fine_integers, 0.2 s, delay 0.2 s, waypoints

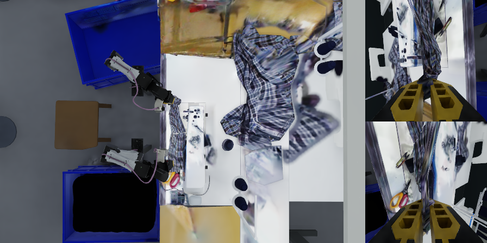R 240 -271 304, 60 17 -78, 80 -1 61, 7. L 237 80 304, 54 -41 -73, -80 3 -61, 9. Camera 301 -64 2017, 0 2 -100, 100 0 0
23952,-27054,30379,18511,19481,8091,684,23737,7965,30389,-17916,21272,-10673,876

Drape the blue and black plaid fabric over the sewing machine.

23956,-28054,39379,15135,16794,10953,0,23737,7965,39389,-14035,18701,-13033,0
